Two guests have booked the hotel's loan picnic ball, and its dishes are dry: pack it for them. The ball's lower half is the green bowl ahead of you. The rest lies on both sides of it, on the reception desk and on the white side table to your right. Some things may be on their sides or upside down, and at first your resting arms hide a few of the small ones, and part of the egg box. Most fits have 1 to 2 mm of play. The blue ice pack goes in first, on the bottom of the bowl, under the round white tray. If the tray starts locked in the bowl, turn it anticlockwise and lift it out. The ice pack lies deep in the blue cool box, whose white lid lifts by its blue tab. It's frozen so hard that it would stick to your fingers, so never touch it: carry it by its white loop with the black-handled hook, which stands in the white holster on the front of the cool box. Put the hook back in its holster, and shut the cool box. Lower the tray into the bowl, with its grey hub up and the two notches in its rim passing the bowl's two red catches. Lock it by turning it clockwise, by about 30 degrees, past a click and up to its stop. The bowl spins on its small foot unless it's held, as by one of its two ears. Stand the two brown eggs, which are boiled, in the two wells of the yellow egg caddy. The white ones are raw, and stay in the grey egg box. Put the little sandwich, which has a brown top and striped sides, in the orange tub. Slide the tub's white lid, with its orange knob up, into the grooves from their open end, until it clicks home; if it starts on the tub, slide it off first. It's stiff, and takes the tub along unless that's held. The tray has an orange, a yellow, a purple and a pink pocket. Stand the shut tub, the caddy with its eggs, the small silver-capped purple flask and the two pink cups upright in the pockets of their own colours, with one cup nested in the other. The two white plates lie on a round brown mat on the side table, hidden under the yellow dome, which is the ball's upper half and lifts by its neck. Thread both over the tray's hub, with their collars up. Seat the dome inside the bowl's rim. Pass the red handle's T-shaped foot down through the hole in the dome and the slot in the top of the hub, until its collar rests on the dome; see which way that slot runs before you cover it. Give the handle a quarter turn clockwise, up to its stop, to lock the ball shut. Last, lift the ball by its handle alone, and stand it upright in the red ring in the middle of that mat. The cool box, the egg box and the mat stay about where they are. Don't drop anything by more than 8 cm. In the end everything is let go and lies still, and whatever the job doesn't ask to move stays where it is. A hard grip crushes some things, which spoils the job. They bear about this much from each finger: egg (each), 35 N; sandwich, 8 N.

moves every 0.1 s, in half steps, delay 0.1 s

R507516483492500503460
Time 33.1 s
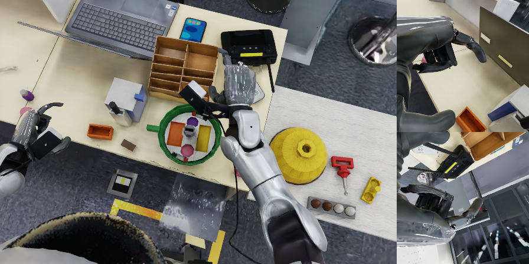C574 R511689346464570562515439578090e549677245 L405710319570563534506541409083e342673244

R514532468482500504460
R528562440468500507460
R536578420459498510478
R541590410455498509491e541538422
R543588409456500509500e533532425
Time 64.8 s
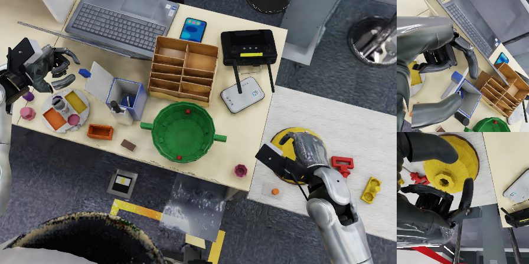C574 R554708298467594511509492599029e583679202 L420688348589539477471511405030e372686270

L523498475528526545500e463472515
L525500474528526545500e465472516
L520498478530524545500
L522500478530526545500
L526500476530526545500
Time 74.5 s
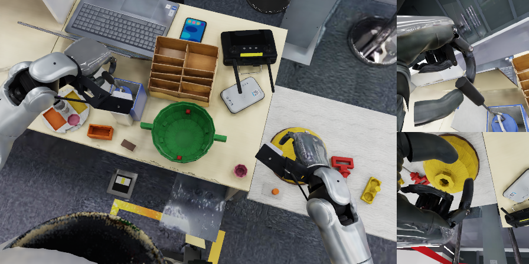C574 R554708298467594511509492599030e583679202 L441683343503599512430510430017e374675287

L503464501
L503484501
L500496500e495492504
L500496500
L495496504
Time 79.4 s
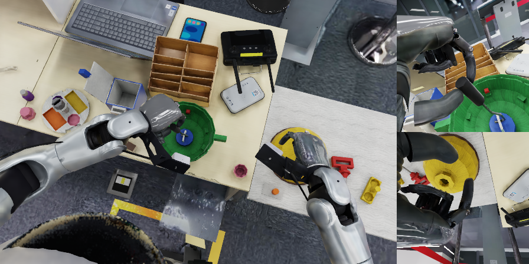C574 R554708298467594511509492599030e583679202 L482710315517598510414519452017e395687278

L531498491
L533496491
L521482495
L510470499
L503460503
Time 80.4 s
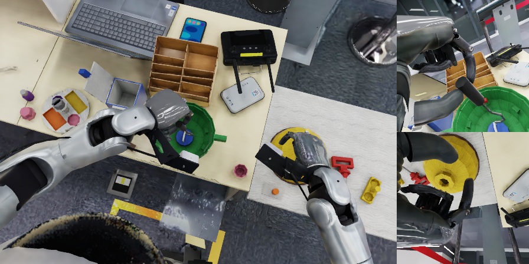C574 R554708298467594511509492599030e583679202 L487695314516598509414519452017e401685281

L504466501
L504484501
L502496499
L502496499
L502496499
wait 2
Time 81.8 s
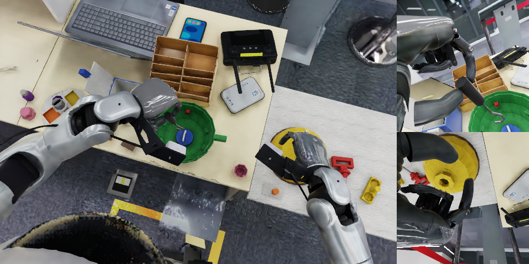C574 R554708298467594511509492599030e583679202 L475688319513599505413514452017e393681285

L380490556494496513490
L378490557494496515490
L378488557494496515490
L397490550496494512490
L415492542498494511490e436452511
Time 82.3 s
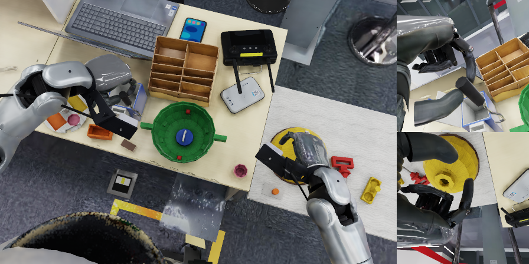C574 R554708298467594511509492599030e583679202 L448684332504600499413503450017e375673289

L443506526496498508490e453464506
L456514526500496506490
L477514512
L489506504
L496504501
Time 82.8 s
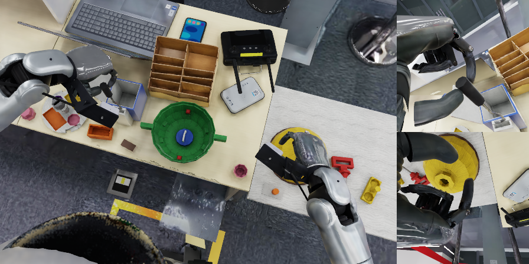C574 R554708298467594511509492599030e583679202 L440686335500600498414499449017e368667290

L496504501
L496504501
L496504501
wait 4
L499506498499502498490
L499512498
L497520499500502500490
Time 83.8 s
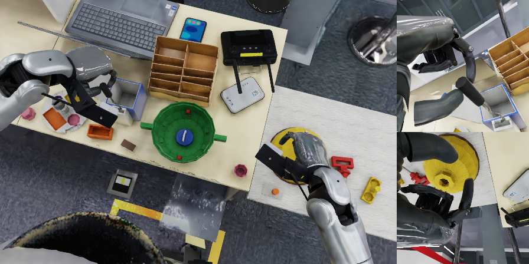C574 R554708298467594511509492599030e583679202 L439687335501600498413499450017e367668289

L499522498
L499524498
L500524500
L500514500
L500504500
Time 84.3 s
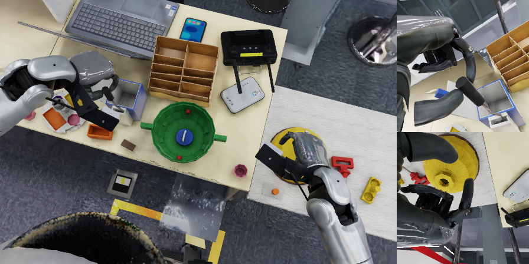C574 R554708298467594511509492599030e583679202 L439692335500600498413499451017e366669288

hold
hold
L500516500
L500534500
L499548498
L499552498
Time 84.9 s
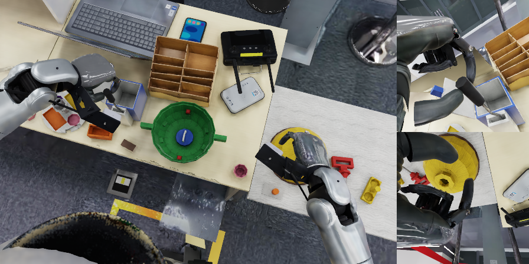C574 R554708298467594511509492599030e583679202 L439697336501600498413500451017e366670287

L501556497500502500490
L503556497
L503550497
L503544497
L503534497
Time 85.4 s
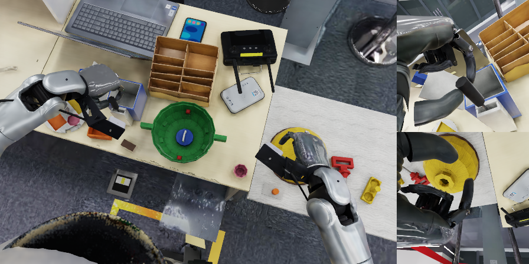C574 R554708298467594511509492599030e583679202 L439711336500600499413500451017e367673284

L504526499
L504514499
L504504499
hold
hold
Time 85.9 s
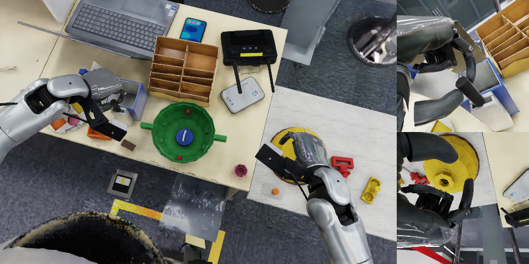C574 R554708298467594511509492599030e583679202 L439714336500600498413500451017e368674284

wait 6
L501500497500502500522
L499500498500502500522
L499498498500500500516
L499494503
L499476503
L499458503
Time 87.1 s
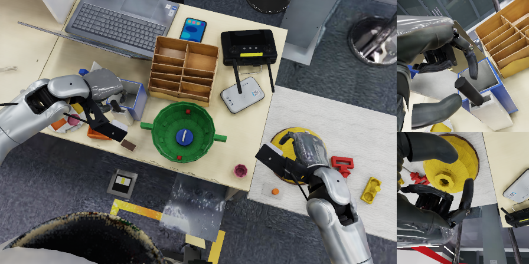C574 R554708298467594511509492599030e583679202 L439713335500600498413499452030e368674284

L486450515504492499468
L474452524506484498468
L452454538508468497491
L435454550509456495500
L422456555509448495500
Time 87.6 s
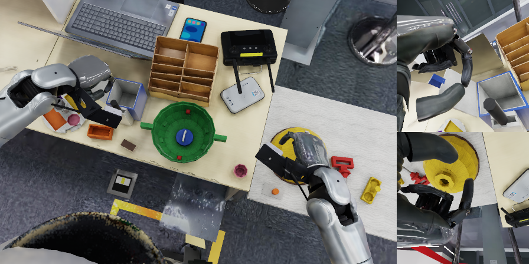C574 R554708298467594511509492599030e583679202 L433701341504600502423504437000e365673283

L418454558509446495500
L419468560509446495500
L422484563509446495500
L457538540505466496500
L491582518501490497500
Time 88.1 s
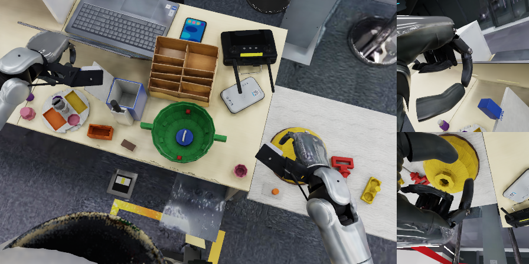C574 R554708298467594511509492599030e583679202 L412695358505599514463515408000e363675280

L504580501
L502550499
L510520499
L518504496
L532478493
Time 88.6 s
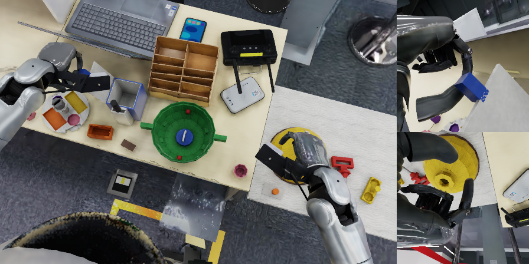C574 R554708298467594511509492599030e583679202 L414707358505599513463514408000e366678278

L545462491
L562458489e544518506
L568462487e556524504
L580476481
L580484481
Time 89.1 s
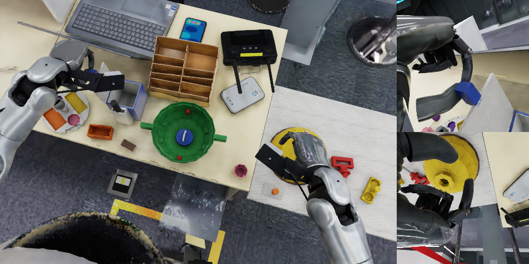C574 R554708298467594511509492599030e583679202 L426701355504599512463513408000e374681279

L578494481
L576502482e571526490
L573514483e574528483
L577530478
L567540481
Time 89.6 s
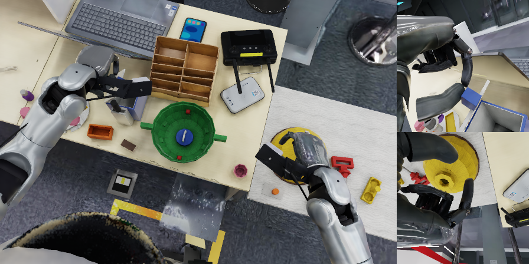C574 R554708298467594511509492599030e583679202 L443702351504599513463514408000e389686278

L556542485
L543542489e549516477
L535540490e548516473
L531536487
L520530491
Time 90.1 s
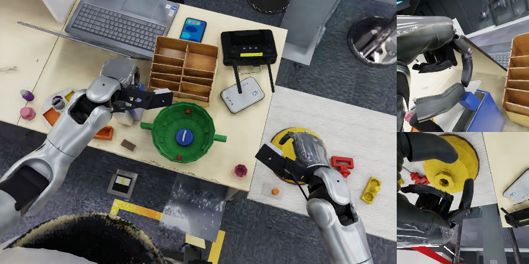C574 R554708298467594511509492599030e583679202 L454713349505599513463514408000e400690273

L512526498
L509526497e519506487
L506522498e517506488
L507520495
L502492499
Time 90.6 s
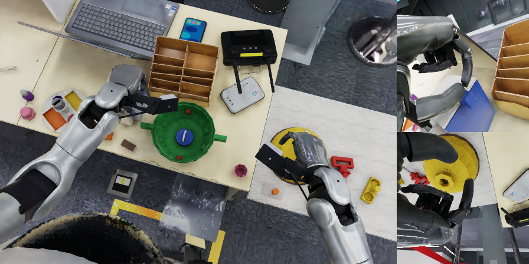C574 R554708298467594511509492599030e583679202 L457719348506599513463515408000e403691271

L497470499
L499452503
L499448504
L498464507
L499484504
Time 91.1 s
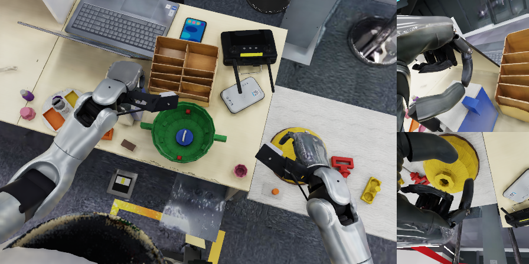C574 R554708298467594511509492599030e583679202 L457712347505599512463513408000e404690272

L499494503
L499494503
L499496503
L499496503
L499496503
L499496503
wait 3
R482512510502500512493 L492484490500498500540
R462522519502502523493 L486468479502496499540
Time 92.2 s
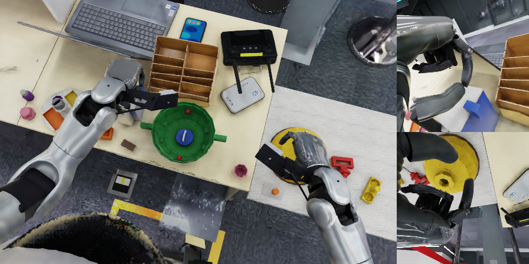C574 R554709299464593512509491599030e580681204 L457709347505599513463514408013e403691270

R431540534499504540500 L463456460501494497538
R406550547499504553500 L439452445501492496517
R395556551499506559500 L410472448502490495508e465530430
R393554552499506559500 L393494454502488495500e457528424
R415542542499504547500 L391510453500488494500
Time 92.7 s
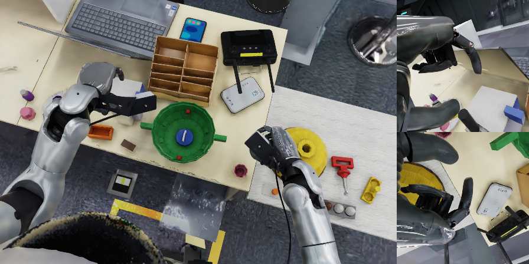C574 R536720308432572513515497599027e567688211 L442698339509598517471519406048e397695262

R437526532500502532500 L389512456501490496500
R469510519501502516500 L386514459499490498500
R488500508 L386512459499490496500
L388524469501490496500
L390536475501490497500
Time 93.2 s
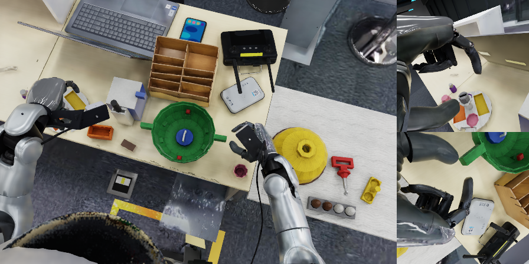C574 R525725313419557514517500598027e557690218 L411699329514597521483523404048e381697245

L403564493499490498500e456490447
L415586512499490496500e470490468
L433598525497492497500
L442598533497492499500
L459574529499494498500
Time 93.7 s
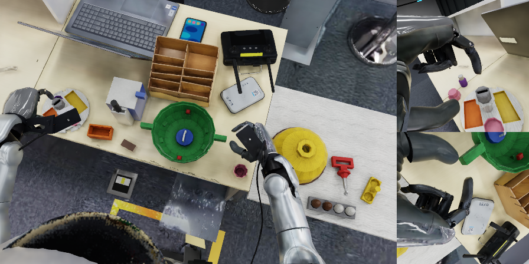C574 R525725313419557515517500598027e557690218 L390719333515596523492524403048e373695238

L472550524
L486524513
L495508504
hold
hold
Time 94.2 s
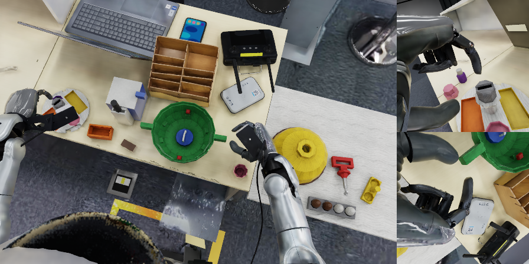C574 R525725313419557515518500598027e557690218 L387725336516596523494524403048e373695241

hold
L501512516500498500500
L503522533
L506524536
L509524531
L509526520
L509528514
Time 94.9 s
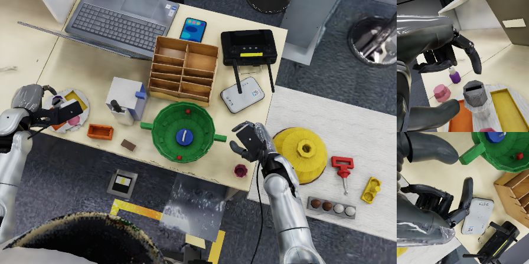C574 R525725313419557515518500598027e557690218 L387731343515596523494524403048e375695247

L508518506
L505506502
L504500501
hold
hold
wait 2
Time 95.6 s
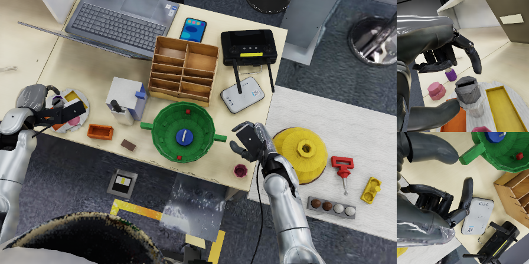C574 R525725313419557515518500598027e557690218 L388733344515596523494524403048e376695249

hold
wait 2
L500500500500498500460
L500500500500498500460
L500500500500500500472
L499500498500500500471
